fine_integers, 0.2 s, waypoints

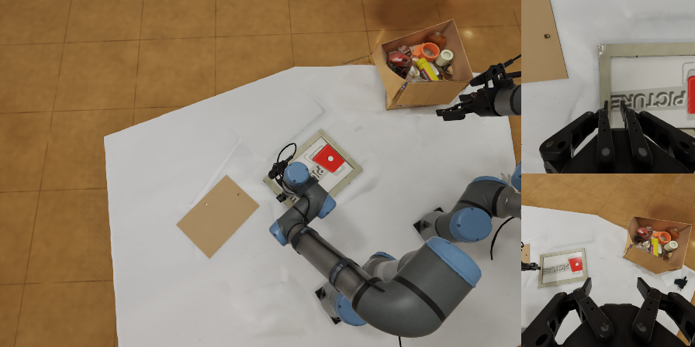R 371 -313 424, 47 -1 -88, 0 -100 1, 88. L 446 195 71, 0 -1 -100, 17 -99 1, 26. Camera 294 414 1265, 23 -13 -96, -53 -85 -1
37141,-31324,42370,30379,89,7672,8759,44592,19542,7110,31251,2639,-54,2565

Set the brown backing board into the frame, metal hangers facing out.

37188,-31125,42257,30378,89,7672,8371,44721,19648,7376,31262,2640,-24,2318
